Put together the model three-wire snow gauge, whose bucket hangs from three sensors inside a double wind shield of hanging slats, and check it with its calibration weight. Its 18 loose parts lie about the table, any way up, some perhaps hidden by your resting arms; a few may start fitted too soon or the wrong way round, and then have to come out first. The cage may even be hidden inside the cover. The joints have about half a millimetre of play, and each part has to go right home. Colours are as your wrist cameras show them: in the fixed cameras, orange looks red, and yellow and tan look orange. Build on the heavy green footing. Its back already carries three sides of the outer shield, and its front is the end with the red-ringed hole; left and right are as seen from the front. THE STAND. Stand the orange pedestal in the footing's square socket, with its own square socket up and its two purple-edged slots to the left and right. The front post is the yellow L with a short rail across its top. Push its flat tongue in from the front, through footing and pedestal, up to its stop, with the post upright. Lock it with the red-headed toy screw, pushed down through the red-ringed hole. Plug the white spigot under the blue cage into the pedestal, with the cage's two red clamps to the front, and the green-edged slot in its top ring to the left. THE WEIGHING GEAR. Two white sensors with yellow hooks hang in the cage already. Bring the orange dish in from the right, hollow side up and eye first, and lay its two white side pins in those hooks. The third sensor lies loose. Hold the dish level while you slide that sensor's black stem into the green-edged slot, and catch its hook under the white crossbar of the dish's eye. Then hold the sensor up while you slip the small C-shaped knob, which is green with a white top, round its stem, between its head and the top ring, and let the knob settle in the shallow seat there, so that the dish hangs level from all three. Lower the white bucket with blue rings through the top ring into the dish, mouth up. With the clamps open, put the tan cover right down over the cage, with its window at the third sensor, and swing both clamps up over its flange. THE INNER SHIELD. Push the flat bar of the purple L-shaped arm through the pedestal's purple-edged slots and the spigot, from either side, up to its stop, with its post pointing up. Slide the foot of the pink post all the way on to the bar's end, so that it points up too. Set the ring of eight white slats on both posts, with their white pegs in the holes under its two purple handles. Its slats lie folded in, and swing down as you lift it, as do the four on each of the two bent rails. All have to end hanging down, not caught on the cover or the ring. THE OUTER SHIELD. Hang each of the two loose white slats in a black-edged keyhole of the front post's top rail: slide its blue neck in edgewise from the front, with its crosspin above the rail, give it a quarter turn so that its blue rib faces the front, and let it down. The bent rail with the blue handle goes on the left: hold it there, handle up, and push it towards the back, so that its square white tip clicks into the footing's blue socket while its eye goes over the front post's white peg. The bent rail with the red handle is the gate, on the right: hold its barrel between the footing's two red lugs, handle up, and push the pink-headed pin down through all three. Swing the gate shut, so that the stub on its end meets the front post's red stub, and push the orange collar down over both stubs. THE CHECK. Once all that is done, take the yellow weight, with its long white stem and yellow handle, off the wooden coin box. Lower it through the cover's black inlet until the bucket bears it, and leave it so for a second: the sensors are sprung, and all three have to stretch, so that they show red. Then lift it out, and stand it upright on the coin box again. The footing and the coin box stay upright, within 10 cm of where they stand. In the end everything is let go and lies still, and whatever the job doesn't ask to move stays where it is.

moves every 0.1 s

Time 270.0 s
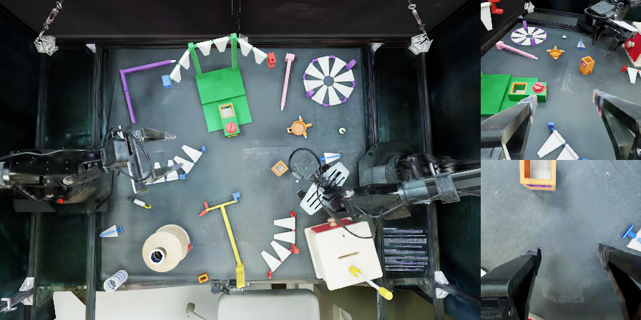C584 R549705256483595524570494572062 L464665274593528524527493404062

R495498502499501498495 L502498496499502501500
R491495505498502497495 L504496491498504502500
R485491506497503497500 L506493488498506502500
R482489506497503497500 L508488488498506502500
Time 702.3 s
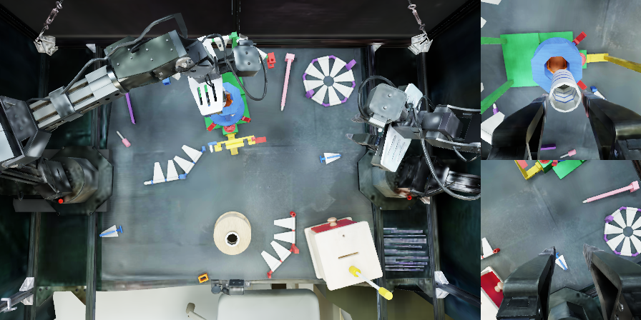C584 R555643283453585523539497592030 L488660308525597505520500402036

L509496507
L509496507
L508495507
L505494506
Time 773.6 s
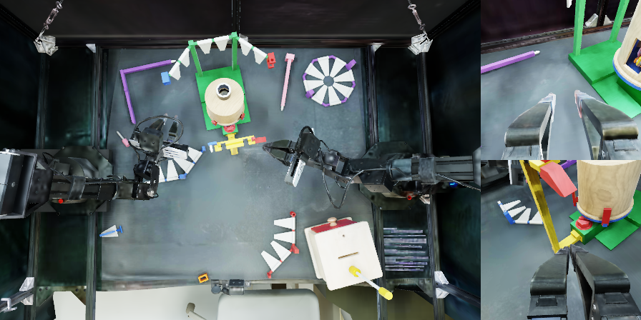C584 R514684278413537533539512591000 L451694303520532593598501479021

R489487489497494499500 L484507508497493501500
R489486489497494499500 L483507508497493501500
R489485490497495499500 L483507508497493501500
R489485491497495499500 L483507507497493500500
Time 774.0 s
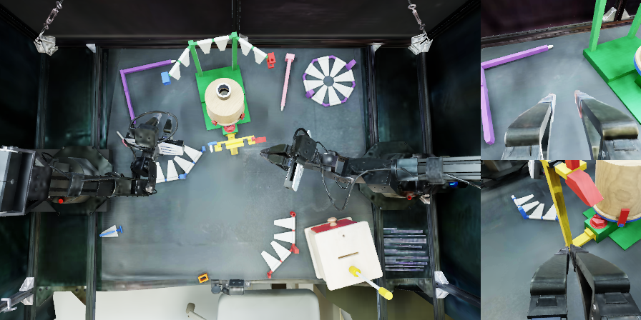C584 R512682273412541525533515593000 L446696305513535593599502485021

R490487493497496499500 L487506506498494500500
R492486494498496499500 L487506505498494500500
R494483494498496499500 L484507505497493500500
R494482493498495498500 L482508505497493500500
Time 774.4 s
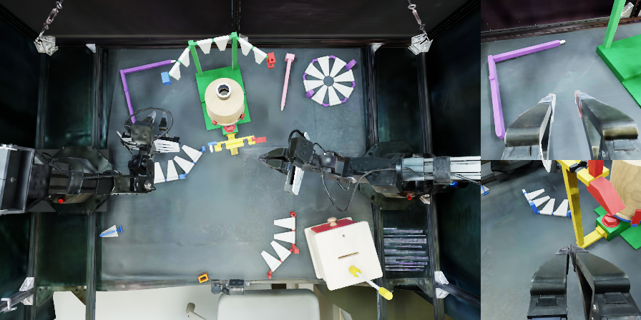C584 R511681270413545519529517594000 L442698305508537593600503491021

R494481493498495498500 L482507505497493500500
R494481493498495498500 L482507506497492501500
R494481493499495498500 L482507506497492500500
R494484496500497499500 L487506504498494500500
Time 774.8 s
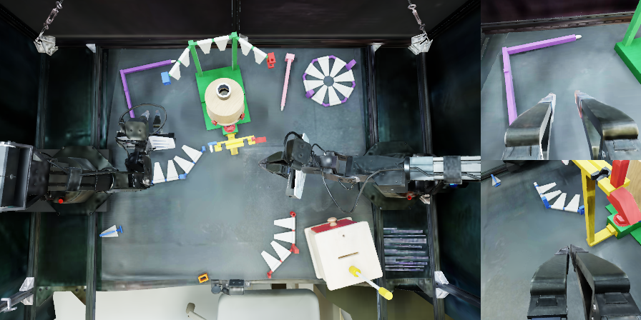C584 R511677266414550511523518596000 L437700307500540592600503498021

R497482498500497499500 L486505503498494500500
R499480496499496498500 L485506503498493500500
R500478495500495497500 L482507503497492500500
R501478496501495497500 L481507503497492500500
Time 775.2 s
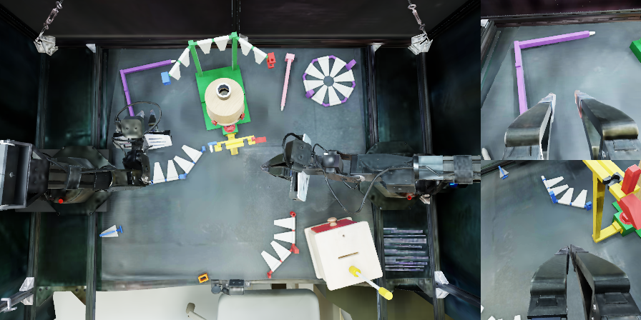C584 R512674263417555505518518597000 L431701307493543590600504506021

R501478496501495496500 L480507503497492501500
R501478496500496497500 L481507503497492501500
R503479498501497497500 L482507502498493500500
R505479499502497497500 L483506502498493500500
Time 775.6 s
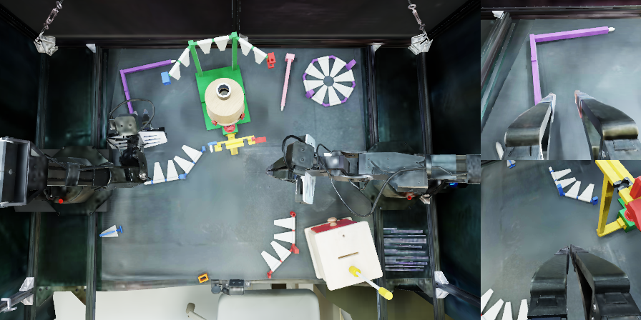C584 R515669260420561501514517597000 L426703308486545588599505513021

R506478500502497497500 L484506501498493500500
R507478501502497497500 L483506501498493500500
R507479502502498496500 L483506501498493500500
R507479502502498496500 L484505501498493500500
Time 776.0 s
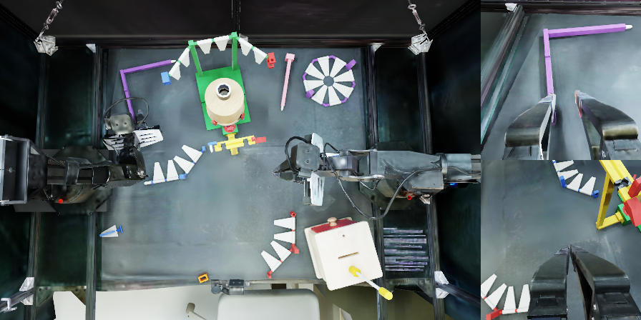C584 R519665259425566499511514598000 L421705308480547586598505520021

R507479501502497497500 L483505501497493500500
R504482502 L488504501498494500500
R504483503502499499500 L492503501499496500500
R507482504502500498500 L495503500
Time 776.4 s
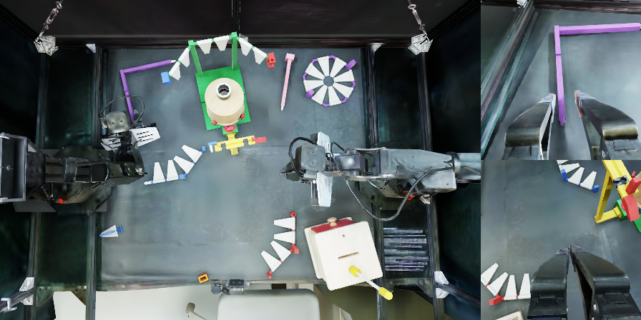C584 R522662259428569498509512599000 L418706308476549584597505524021

R509481505502500497500 L496502500
R509481505502500497500 L496502501
R509481505502500497500 L497502501
R510481505502500497500 L497502501
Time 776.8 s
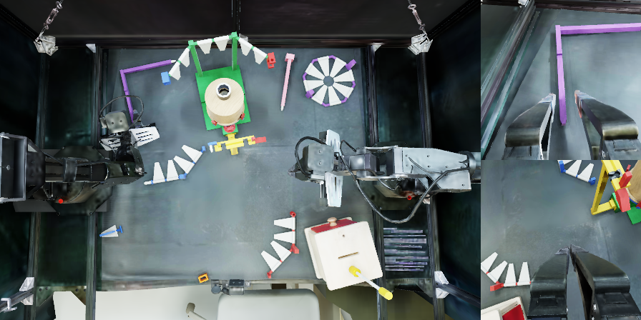C584 R527659260432574499508509599000 L418706308476549584597505525021

R510482505502500497500 L498502500
R510482505502500497500
R510482505502500498500
R510482506502501498500
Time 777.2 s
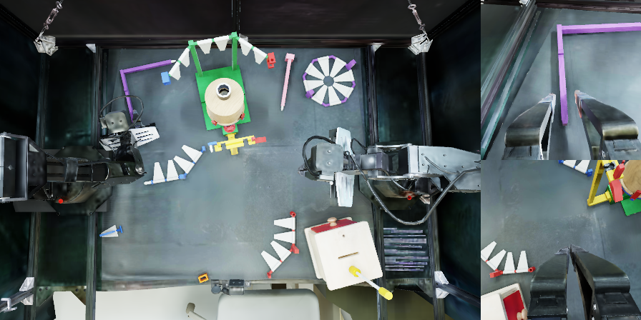C584 R532655260436577500508507599000 L417706308475549584597505525021

R511483507502501498500
R511483507502501498500
R511484507502502498500
R511484506502502498500
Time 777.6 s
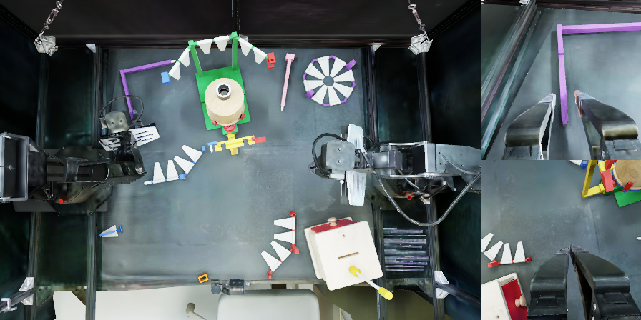C584 R537653262440580502509504600000 L417706308475549584597505525021

R511484506502501497500
R511484505502501497500
R507487505
R506488504
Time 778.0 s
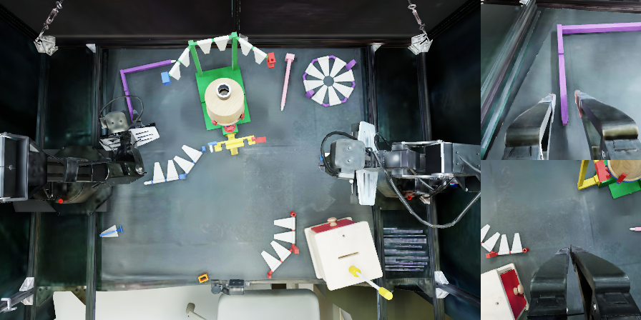C584 R541650262443582504509502600000 L417706308475549584597506525021

R506487505501501500500
R507487505502502499500
R507488506
R506489504501501499500
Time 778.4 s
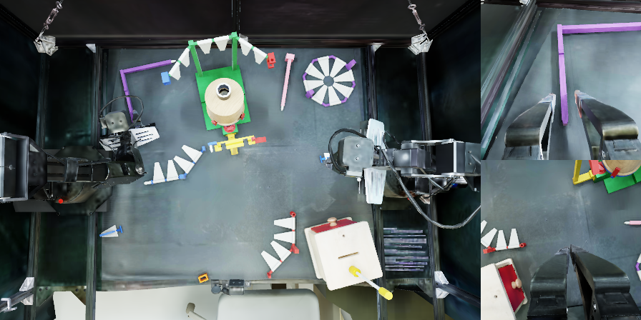C584 R544648264445583506511500599000 L417706308475549584597506525021

R505489503501501499500
R504490504
R504490504
R503490503501501500500
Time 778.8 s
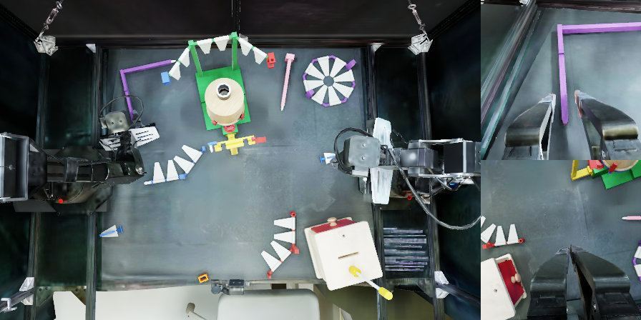C584 R547647264446584506511500599000 L417706308475549584597506525021

R502490504
R501491503501501500500
R502491503
R501491503501501500500
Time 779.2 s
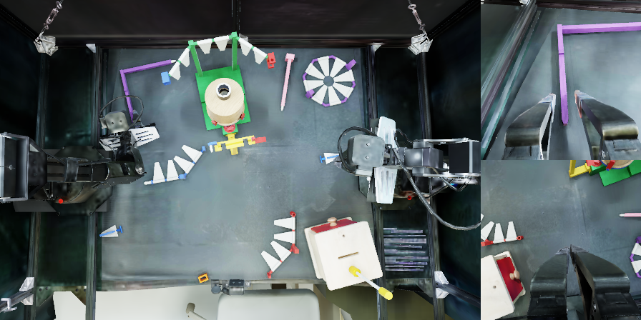C584 R548646265448585507512499599000 L417706308475549584597506525021

R501491503
R501492503
R501492503501501499500
R502491503
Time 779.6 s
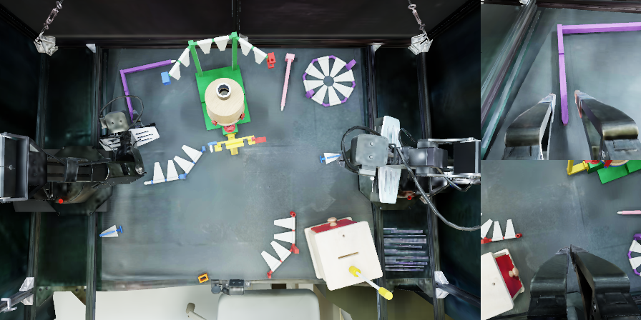C584 R550646265449585508512498599000 L417706308475549584597506525021

R501492503
R501492502
R501492502
R500492503
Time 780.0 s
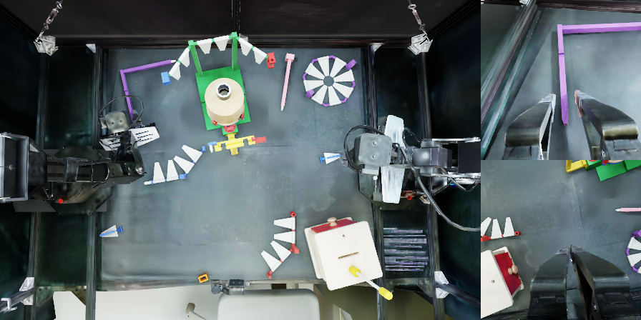C584 R551645265449586509513497599000 L417706308475549584597506525021

R499493503
R498493502
R498493502
R497493502
R497493502
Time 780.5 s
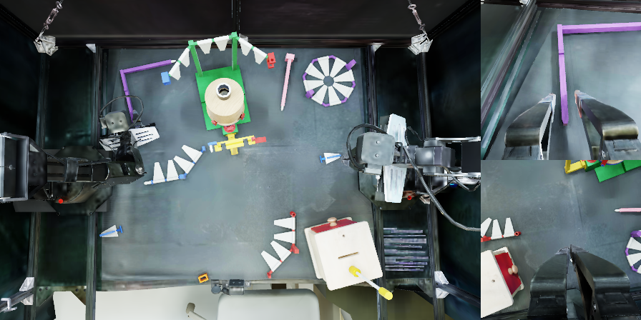C584 R551644266449585509513497599000 L417706308475549584597506525021

R498496502
R499499501
hold
hold
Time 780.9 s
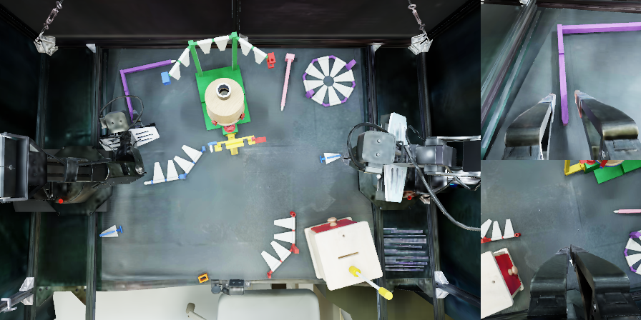C584 R551643266448585509513497599000 L417706308475549584597506525021

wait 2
L498505509
L496509515
L494510518
L496507514
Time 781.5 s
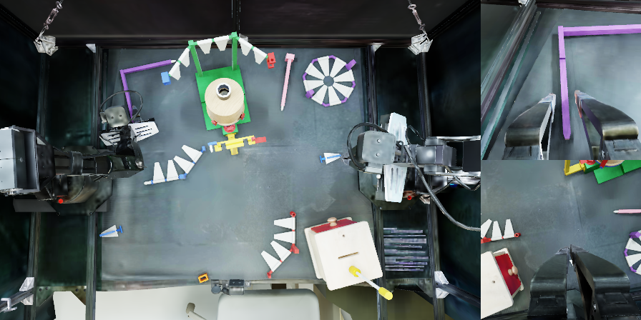C584 R551643266448585509513497599000 L416709312475549584596506526021

L498506511
L498505509
L499505508
L499503506
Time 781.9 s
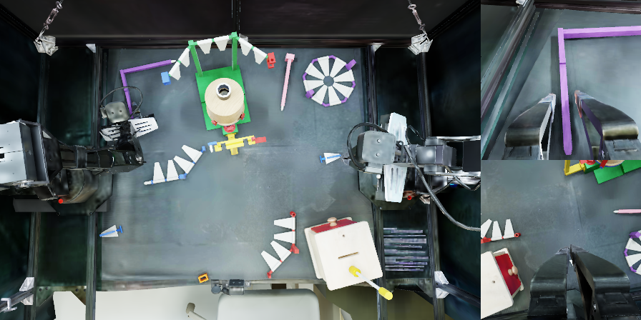C584 R551643266448585509513497599000 L415711315475549584597506525021

L499503506
L499503506
L498504507
L498504507
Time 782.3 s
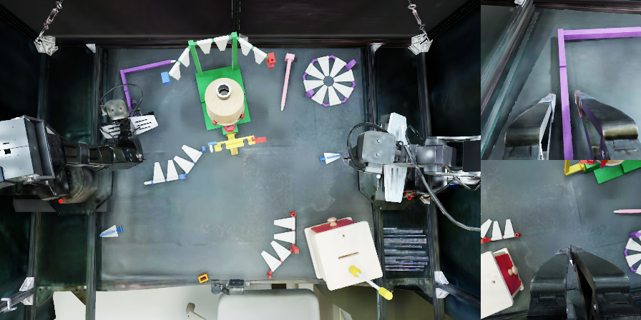C584 R551643266448585509513497599000 L414712317475549584597506525021

L499502504
L500500502
hold
hold
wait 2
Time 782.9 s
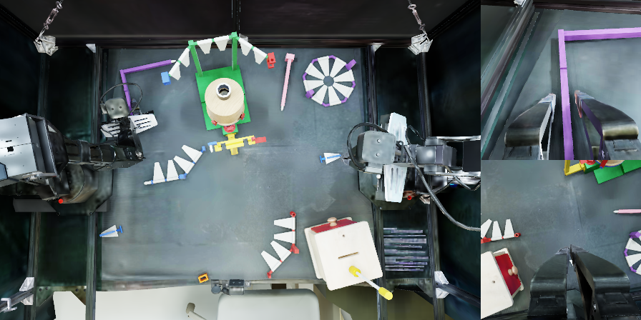C584 R551643266448585509513497599000 L414712318475549584597506525021

L500500501500500500479
L501500500500500500479
L500500500500500500491
L500500500500500500493
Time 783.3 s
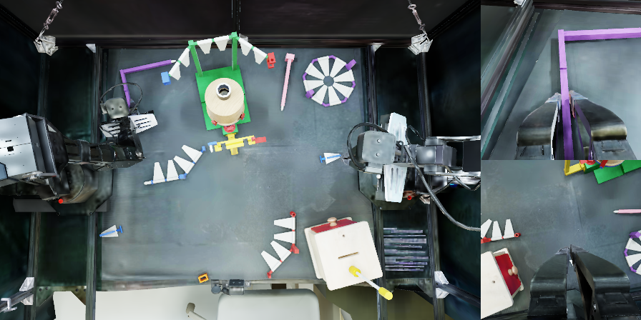C584 R551643266448585509513497599000 L414712318475549584597506525008

L500500500500500500493
L500500500500500500493
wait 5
R497499498497501498514 L500494500
R495497496494502498507 L501488500
R494498495493503498500 L501483500
R494498495492504498500 L501481501
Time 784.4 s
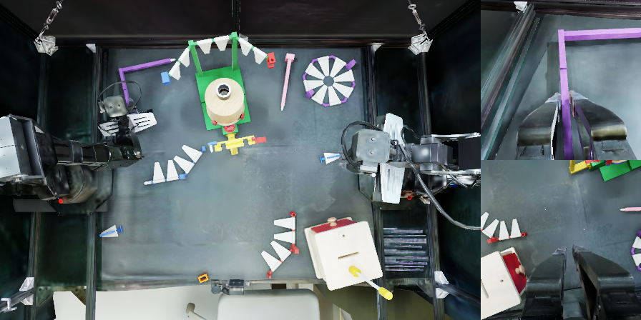C584 R549642264450587505514503599005 L414709318475549584597506525008

R494497495492504499500 L501482500
R494496496493504499500 L501483501
R494496497494504499500 L502483501
R494497497494503499500 L504482502502500499493
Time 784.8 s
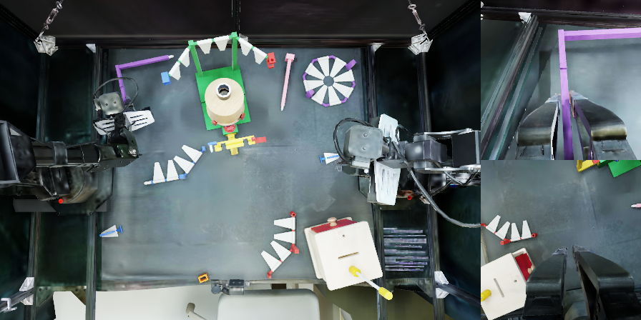C584 R547642262452588500518510598005 L414703318475549584596507525008

R495497497494503499500 L504481502
R495497497493503499500 L506481503
R495496497493503499500 L508481503
R496496497494503499500 L509482503502501499493
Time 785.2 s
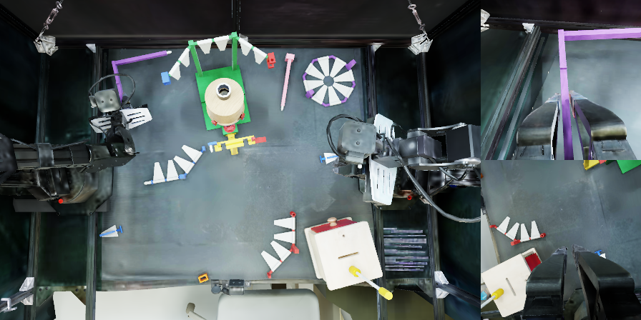C584 R545641261453588495520517596005 L414697319474548584596507525008

R496496497495503499506 L508482503
R495497497495503499506 L508481503
R495496497494502500500 L508480502
R496496498494502500500 L509480502
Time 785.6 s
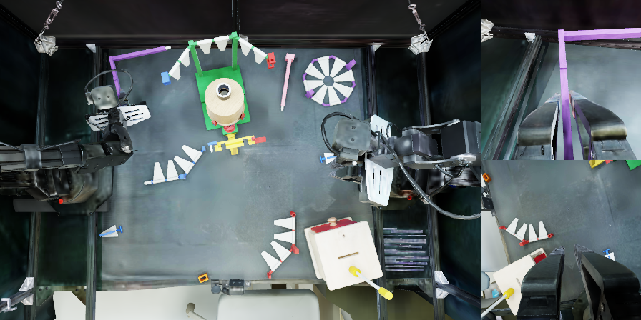C584 R543640260454588490523522595010 L415692319474547584596507525008

R495496498495503500500 L509480503
R495496497495503499500 L509480503502500498493
R495496497494502499500 L509480502
R496496497494502499500 L509480502
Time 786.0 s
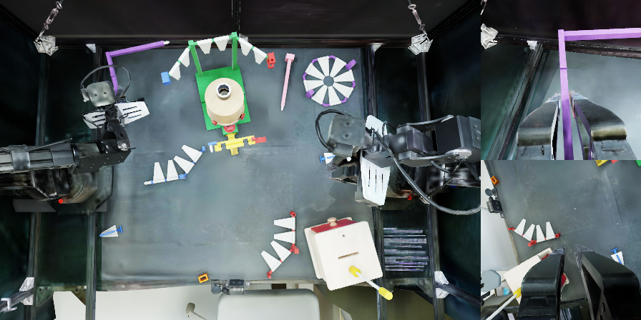C584 R541639258455588486525528593010 L415686320473546585596507526008

R496496498495502500505 L508480502
R495495498495502500505 L507479501
R495496498494502499500 L506479501
R495495498494503499500 L506479501
